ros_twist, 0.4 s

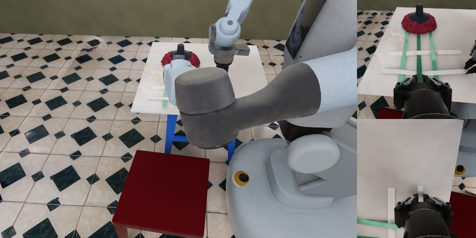R 245 -249 13, -1 0 -100, -11 99 0, 15. L 411 -213 36, 3 -61 -79, -100 -5 -1, 16. Camera 367 585 692, 4 -71 -70, -100 -6 0

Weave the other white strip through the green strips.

right_twist: {linear: {x: 0.003, y: -0.027, z: 0.001}, angular: {x: 0.00, y: 0.00, z: 0.06}}
right_gripper: {position: 0.000}
left_twist: {linear: {x: -0.002, y: 0.002, z: -0.001}, angular: {x: 0.00, y: 0.02, z: 0.00}}
left_gripper: {position: 0.032}
